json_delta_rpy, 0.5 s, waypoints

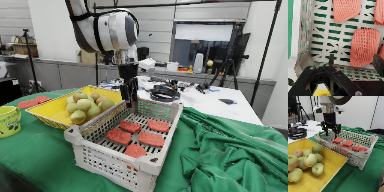R 581 -33 122, 4 -15 -99, -98 -18 -2, 69. Camera 93 -297 357, 86 38 -34, 42 -91 5

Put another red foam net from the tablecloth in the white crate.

{"arm": {"position": {"x": -13.3, "y": 69.2, "z": 18.0}, "rotation": {"roll": 1.7, "pitch": -0.7, "yaw": 4.6}, "grip": 0.86}}
